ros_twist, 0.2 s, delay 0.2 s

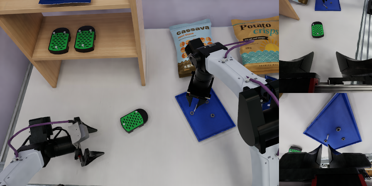R 358 -140 48, -4 2 -100, -33 -95 -1, 21. L 206 206 59, 36 -85 -38, -92 -40 2, 83. Camera -14 -12 852, 46 9 -88, 4 -100 -8

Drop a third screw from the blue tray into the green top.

right_twist: {linear: {x: -0.001, y: -0.001, z: -0.009}, angular: {x: 0.02, y: 0.01, z: -0.01}}
right_gripper: {position: 0.022}
left_twist: {linear: {x: 0.000, y: 0.000, z: 0.000}, angular: {x: 0.00, y: 0.00, z: 0.00}}
left_gripper: {position: 0.083}
